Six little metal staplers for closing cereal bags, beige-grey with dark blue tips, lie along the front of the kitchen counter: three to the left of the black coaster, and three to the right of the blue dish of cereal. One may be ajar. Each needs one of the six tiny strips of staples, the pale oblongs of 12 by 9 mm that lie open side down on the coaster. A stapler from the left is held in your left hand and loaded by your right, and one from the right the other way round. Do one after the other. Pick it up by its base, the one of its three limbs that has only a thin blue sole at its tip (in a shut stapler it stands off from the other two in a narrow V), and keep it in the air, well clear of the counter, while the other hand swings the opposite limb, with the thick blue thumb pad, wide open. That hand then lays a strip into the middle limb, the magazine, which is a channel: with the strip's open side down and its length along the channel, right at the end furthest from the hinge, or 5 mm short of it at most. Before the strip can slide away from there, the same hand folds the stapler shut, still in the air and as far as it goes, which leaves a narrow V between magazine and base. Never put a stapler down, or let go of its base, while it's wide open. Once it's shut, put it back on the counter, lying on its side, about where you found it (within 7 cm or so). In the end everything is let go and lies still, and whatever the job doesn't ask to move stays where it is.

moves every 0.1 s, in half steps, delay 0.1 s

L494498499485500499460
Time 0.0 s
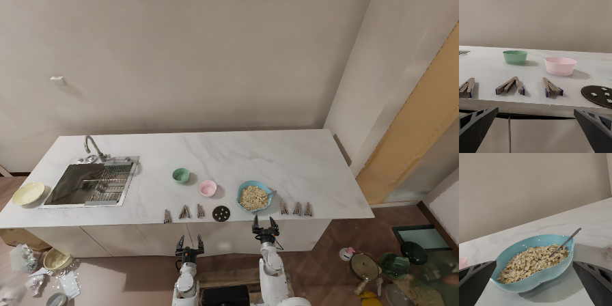C546 R544782402497505600596529501076e547772259 L444797382493515599600496508077e452769240

L486496497471500499460
L468478506470500500460
L453478512469502499471
L441472519470502500484
L432472523470500500494
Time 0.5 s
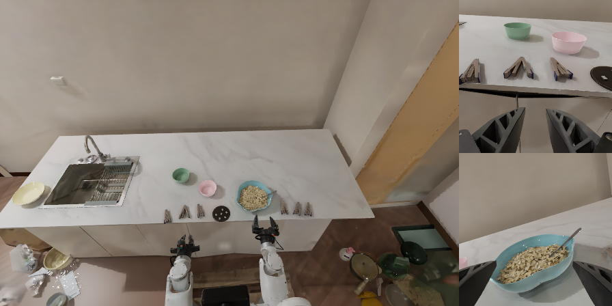C546 R544782402497505600596529501076e547772259 L437797382495542590600497507019e449770245

L429472528473500499500
L428472530475500500500
L448482522483498502500
L449484525482500500500
L443492522474500498500
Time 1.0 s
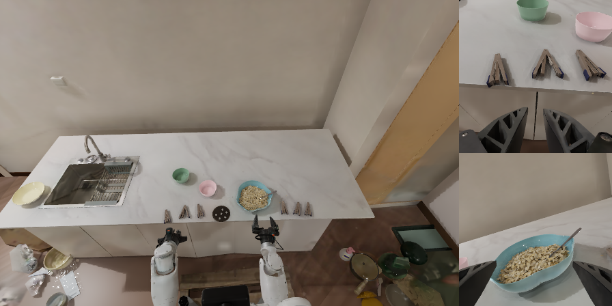C546 R544782402497505600596529501076e547772259 L423793387496562578600497507016e435771261

L442488519478500507500e320426546
L454500514472502506500e341410554
L444502516470500505500e370408563
L446498517475500505500e409418558
L462494516487500507500
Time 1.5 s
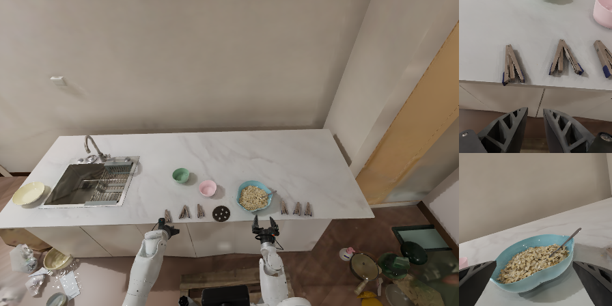C546 R544782402497505600596529501076e547772259 L412792391498577564600497507016e402756273

L480502512492500503500
L485508510491500500500e475468525
L481506510490500502500e476466524
L482504509492500503500
L485504508493500501500
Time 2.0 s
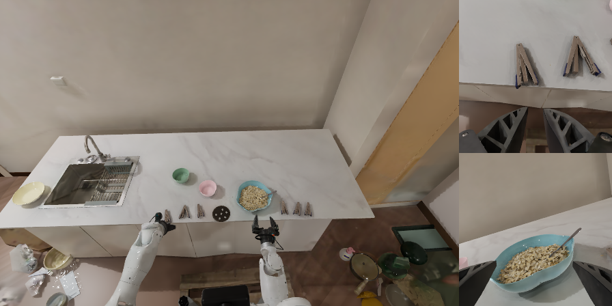C546 R544782402497505600596529501076e547772259 L407793394497582557600499507016e395747280

L486504509493500501500
L486504509495500502500
L491502504
L496500500e491486504
Le492488503
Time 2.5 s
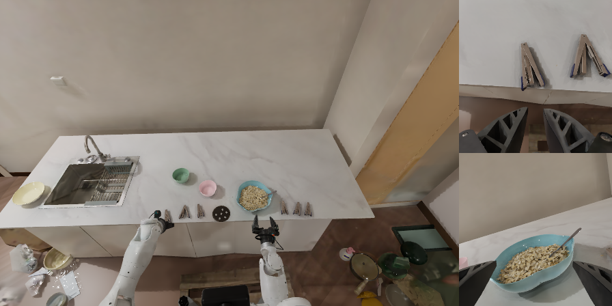C546 R544782402497505600596529501076e547772259 L405794396497585553600499507016e394744284

L496500500
hold
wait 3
L503506508500484500500
L506510514498468499500
L522524527500466496500
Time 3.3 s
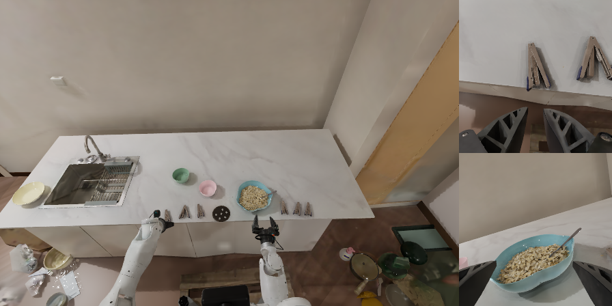C546 R544782402497505600596529501076e547772259 L404795396491585552599501516016e395744286

L518528534501470498500e530508543
L515528531500478500500e515492540
L506522523499486502500
L506520519500488500500
L503518515500490500500
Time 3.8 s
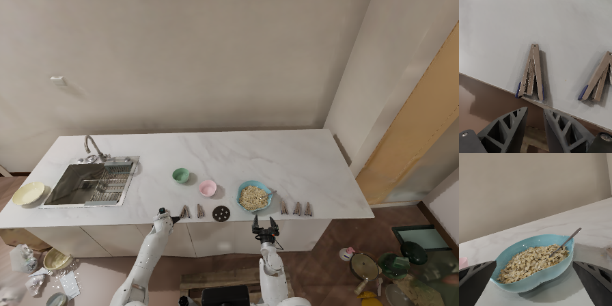C546 R544782402497505600596529501076e547772259 L407801403480585549593500537016e403748294

L503516511498494499500e505492516
L502512510500494500500e500490513
L499508511500494500500
L500510509500494500500
L504512509500494500500
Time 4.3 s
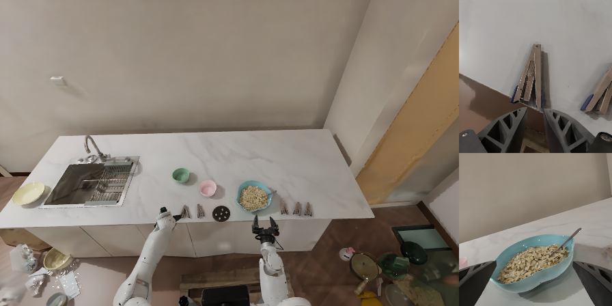C546 R544782402497505600596529501076e547772259 L407804406477585548590500544016e405747298

L503510506
L504504505
hold
L504500502
L504500502
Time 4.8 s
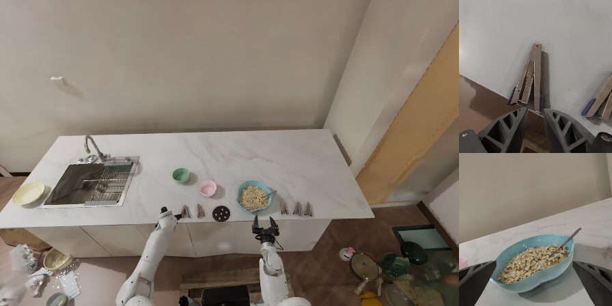C546 R544782402497505600596529501076e547772259 L407806407476585547589500546016e407748300

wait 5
L502512501
L502522501
L503522499
L499518502
L498516504
L495514504
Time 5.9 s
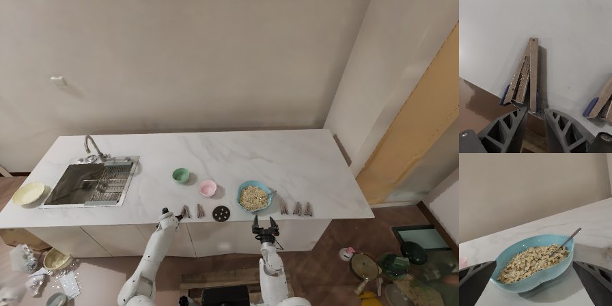C546 R544782402497505600596529501076e547772259 L408810408476585547589500545016e408748300

L498510504
L498506504
L496502507
L494500508500500500494
L495500509500500500494
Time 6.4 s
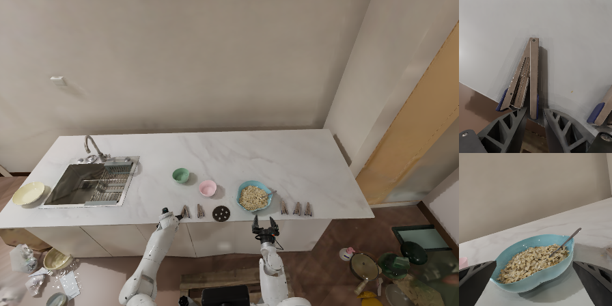C546 R544782402497505600596529501076e547772259 L407812409476585547589500546014e409748302

L497500505500500500488
L499500502500500500491
L500500500500500500493
L500500500500500500493
L500500500500500500493
L500500500
R497488501499496497460 L501472498499508506493
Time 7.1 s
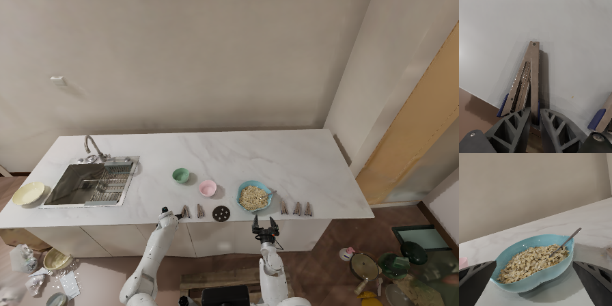C546 R544782402497505600596529501076e547772259 L406812410476585547589499546008e409747302

R493478501496494495460 L502442496499516511493
R490472502494486490469 L501436498502522517493
R486474502491480486488 L503446499502528522493
R485474503490480484500 L514456496501530523493
R484470505492480485500 L517456498504530522493
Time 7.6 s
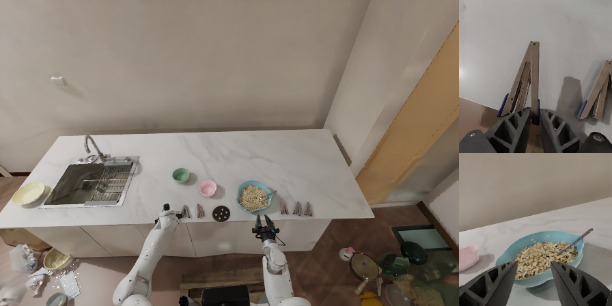C546 R541779402486513598597522510032e552772260 L407800410474581552595512529008e404744300

R477470506492480485500 L524460497505530521493e463466492
R474472507492480485500 L522462496506530523493e463462494
R469470507492478485500 L528464499508530524493
R469472508490478484500 L533468497507530522493
R466470509492478485500 L539472495508530520493
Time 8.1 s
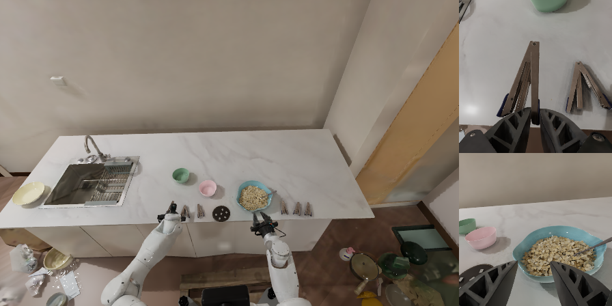C546 R534774403471526592596512527032e562772266 L414790409473573563595531504008e397738298

R463468510492478485500 L538472497509530521493
R461472509492480485500 L543476495509530521493e480468499
R459470510492480485500 L545476496512528520493e481468501
R456472511490478484500 L546478499512530520493
R457470513493478483500 L551482497512530520493
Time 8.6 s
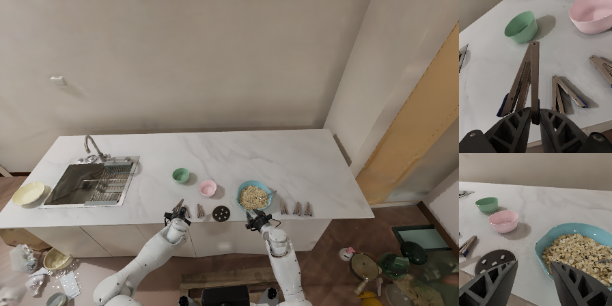C546 R523770404458540581589504545032e569769279 L425784409480561576586549483008e392732297

R459472514493478483500 L550486499513528518493
R457476513492478485500 L553490498514530516493
R458476516492480485500 L551490497514528516493
R456476515490480484500 L551494497514528516493
R455474517493480483500e555426592 L555496499517530516493
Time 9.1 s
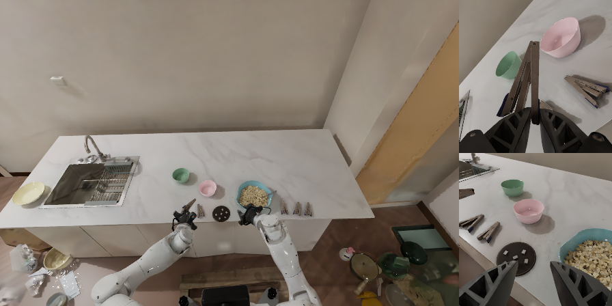C546 R510767405448554566578498562032e575762296 L438780409493548588569565470008e391730297

R462474521494480481500 L553500498518528514493
R474476525495480479500 L550504499516528513493
R473472526494482481500 L549506501516528513493
R466474523493482483500e507402581 L548504503519528512493
R467470528496480482500 L549504501519528512493
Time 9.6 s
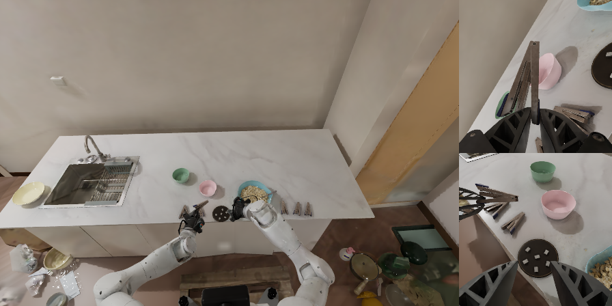C546 R497766405445568548563496578032e583742318 L453779410512532594551579466008e392730298

R465470524495480484500 L545506501519528510493
R459474522494480486500 L544506503519528510493
R458476519492480485500 L537506503519528510493
R460478520492480485500 L536504505521528507493
R459482517493480487500e446418546 L530506507521526507493
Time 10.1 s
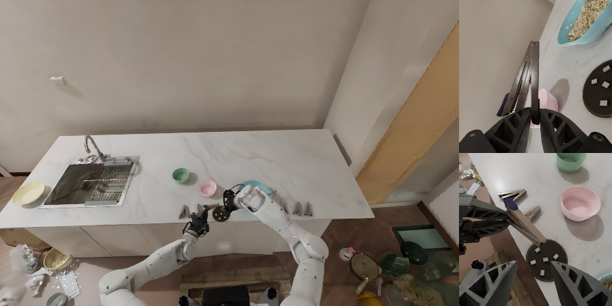C546 R487764408448580530546497589032e576723333 L465780410536516592535589471008e394731301

R462484516493480487500e440418541 L529504504520526506493
R480480517498488490500 L513502505512514504493
R478482516498488490500 L508502506512514502493e512514504
R478498507494484490500 L519498503518522500493e517518507
R479494509496488491500 L506502505512514502493
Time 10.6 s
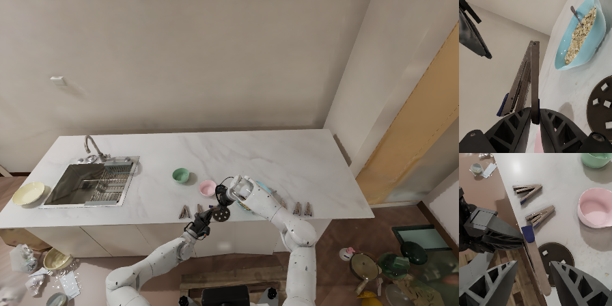C546 R481764410453587516532500595032e565709340 L472780411555504584526594479008e398733304

R482494509500496496500 L503502506511512501493
R483500507 L507498504514516498493
R486506502e483488502 L507502504515518501493
R487510502e483488502 L503502506516520499493
R490506506 L501500507519520499493
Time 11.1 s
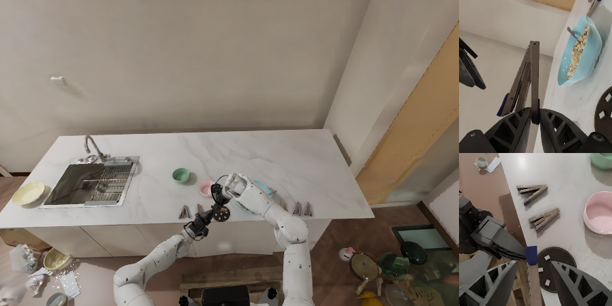C546 R477765410455588513528500596032e558706342 L475780411568493573523596487008e403736307

R491504504 L496502507513514500493
R496502500 L495504506504506500493
L495500504
hold
hold
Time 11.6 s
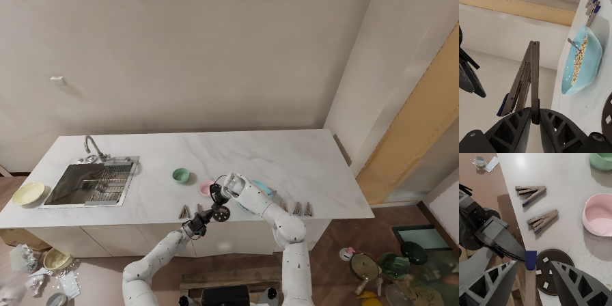C546 R476765411455588514528499596032e556705342 L475781412574488566523597492008e408738311

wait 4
R487526500498498499500
R476550499
R474554498
R478544500
R487524502498500499478
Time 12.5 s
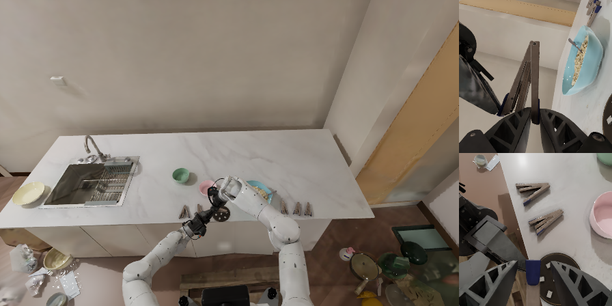C546 R472773411455588513528500596032e551708342 L475780412574488566523597492008e408738311

R494510499498500499478
R497500501500500500489
R499500502500500500495
R504470500500500500495
R510438498503500499495
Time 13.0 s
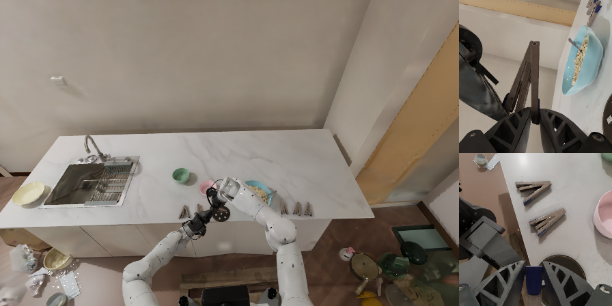C546 R471775411455589512528501596016e550709342 L475780412574488566523597492008e408738311

R525422495502500501504
R536424492
R551434488e563454492
R559444486e567456488
R569456484
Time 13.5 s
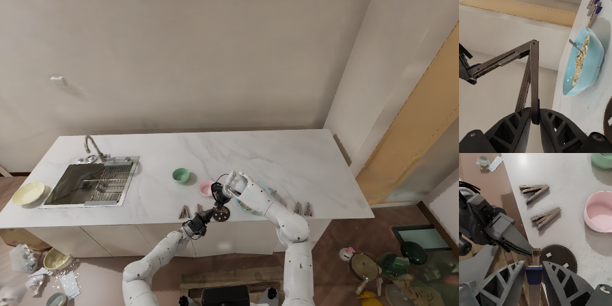C546 R479760409455589512528501596016e560701341 L475780412574487566523597492008e408738311

R572468484
R549480492
R550492490
R560500484
R549500489
